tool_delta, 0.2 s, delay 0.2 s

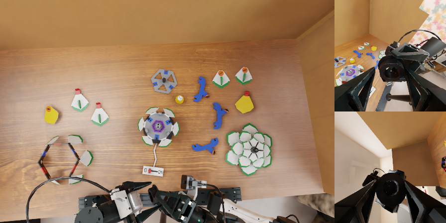R -18 653 -148, -81 -23 55, -33 94 -10, 55. L -36 654 -151, 89 37 28, 41 -34 -85, 62. Camera 1115, 1 99 12, 100 -1 0

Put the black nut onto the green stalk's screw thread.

R501502500500500500459 L508503494500498497498
